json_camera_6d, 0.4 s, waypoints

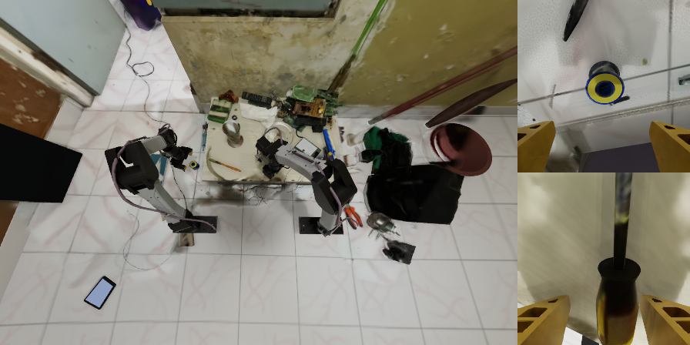R 80 -11 772, 6 30 95, 68 -71 18, 55. L -430 -72 869, 1 27 96, 27 -93 26, 74. Camera 943, 0 -26 -97
{"right": {"position": [0.080, -0.011, 0.772], "rotation": [-0.733, -0.632, 0.251, 0.678, -0.713, 0.182], "gripper": 0.055}, "left": {"position": [-0.430, -0.072, 0.869], "rotation": [-0.964, -0.253, 0.081, 0.265, -0.929, 0.259], "gripper": 0.074}}

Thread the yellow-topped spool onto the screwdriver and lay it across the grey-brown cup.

{"right": {"position": [0.085, -0.018, 0.752], "rotation": [-0.679, -0.706, -0.202, 0.683, -0.708, 0.180], "gripper": 0.056}, "left": {"position": [-0.429, -0.069, 0.881], "rotation": [-0.964, -0.252, 0.086, 0.266, -0.927, 0.263], "gripper": 0.075}}
